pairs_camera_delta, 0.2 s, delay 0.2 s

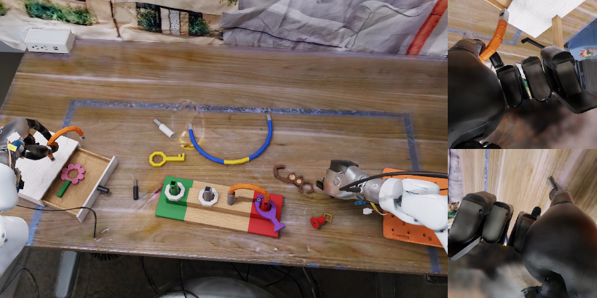R 305 96 1169, 23 7 97, 88 40 -24, 26, tips 0 -143 243, -1 -179 243, 9 -146 145, 33 -145 138, 48 -147 128. L -407 -20 1049, 35 16 92, -69 -62 37, 10, tips -33 158 228, -33 176 227, -13 155 133, 7 158 128, 24 168 121. Camera 1105, 0 -52 -86

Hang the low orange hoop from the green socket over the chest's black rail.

R: position x=+0 y=+0 z=+0 rotation rx=+0.1 ry=+0.1 rz=+0.0 grip=+3 thumb thumb_x=+0 thumb_y=-1 thumb_z=+0 index index_x=+0 index_y=+0 index_z=+0 | L: position x=-51 y=-8 z=+8 rotation rx=+0.5 ry=-4.6 rz=-8.1 grip=-10 index index_x=+0 index_y=+0 index_z=+0
